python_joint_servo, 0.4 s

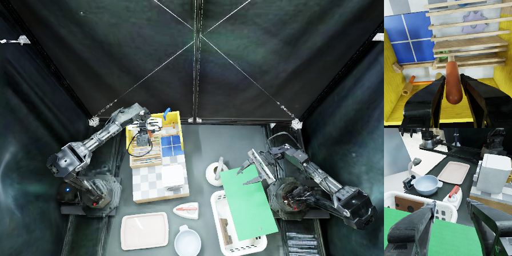R joints -59 -31 55 79 82 -113, 35 -194 268, -48 84 -24, 87 50 1, 40. L joints 47 0 4 -2 85 131, 263 218 215, -2 -4 -100, -8 100 -4, 20. Camera -218 11 1244, 44 0 -90, 2 -100 0
right.servo_j([-1.026, -0.549, 0.951, 1.372, 1.433, -1.971])
right.gripper.move(0.040)
left.servo_j([0.819, 0.004, 0.067, -0.035, 1.484, 2.289])
left.gripper.move(0.020)

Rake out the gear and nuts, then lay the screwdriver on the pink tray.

left.servo_j([0.737, 0.118, -0.085, -0.050, 1.485, 2.197])
left.gripper.move(0.000)
